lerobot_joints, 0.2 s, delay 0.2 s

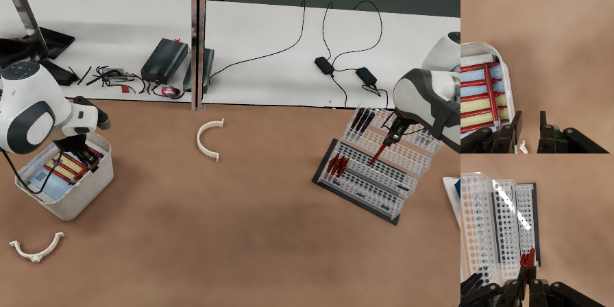R joints -6 3 4 -108 -1 111 123, 574 -543 337, 0 -1 -100, -83 56 0, 8. L joints 8 6 -32 -120 -5 128 22, 530 289 244, 1 -16 -99, -66 -74 11, 25. Camera -10 -6 1097, 57 -9 -82, -3 -100 9
{"right_j1.pos": -6.2, "right_j2.pos": 2.9, "right_j3.pos": 4.0, "right_j4.pos": -108.2, "right_j5.pos": -0.6, "right_j6.pos": 111.0, "right_j7.pos": 122.8, "right_grip.pos": 10, "left_j1.pos": 8.0, "left_j2.pos": 6.1, "left_j3.pos": -31.7, "left_j4.pos": -119.8, "left_j5.pos": -5.1, "left_j6.pos": 127.7, "left_j7.pos": 22.4, "left_grip.pos": 29}

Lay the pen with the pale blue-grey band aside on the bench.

{"right_j1.pos": -5.8, "right_j2.pos": 9.6, "right_j3.pos": 4.4, "right_j4.pos": -111.1, "right_j5.pos": -0.4, "right_j6.pos": 120.5, "right_j7.pos": 120.9, "right_grip.pos": 0, "left_j1.pos": 7.7, "left_j2.pos": 6.3, "left_j3.pos": -29.7, "left_j4.pos": -120.2, "left_j5.pos": 2.1, "left_j6.pos": 125.8, "left_j7.pos": 14.6, "left_grip.pos": 29}
